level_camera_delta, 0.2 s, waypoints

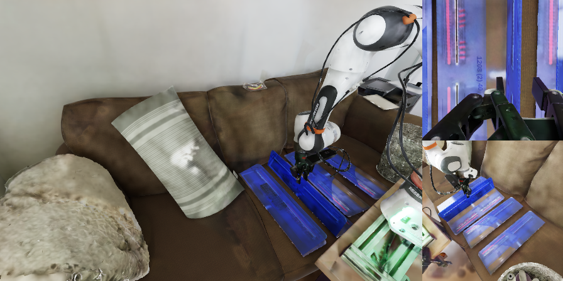R 485 729 695, 17 96 -23, -91 6 -41, 39. Camera 883, 3 59 81, 100 -5 0

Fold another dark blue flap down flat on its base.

R501504504502500500462
